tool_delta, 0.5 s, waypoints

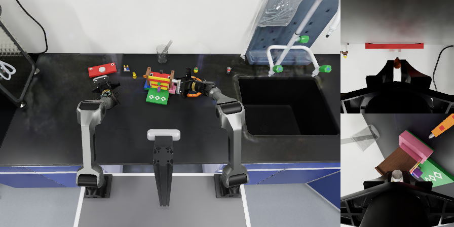R 56 930 744, -68 46 58, -12 70 -70, 19. L -377 990 790, -35 30 89, -93 0 -37, 12. Camera 1038, 2 87 50, 100 -2 0

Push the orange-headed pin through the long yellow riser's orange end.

R500500500500500500481 L496359345547489513488
